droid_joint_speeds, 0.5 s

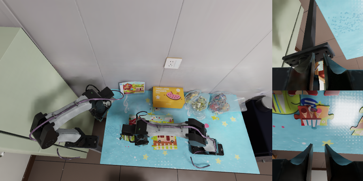R joints 85 127 104 -68 0 79, 0 19 59, -1 -1 -100, 11 -99 1, 22. L joints -40 76 56 -70 0 -12, 127 284 116, 0 0 -100, -47 -88 0, 16. Camera -126 46 1001, 47 2 -88, 6 -100 1

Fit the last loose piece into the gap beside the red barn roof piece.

[0.00, 0.03, -0.11, 0.16, 0.00, -0.01, 0.74, 0.00, 0.00, 0.00, 0.00, 0.00, 0.00, 0.82]
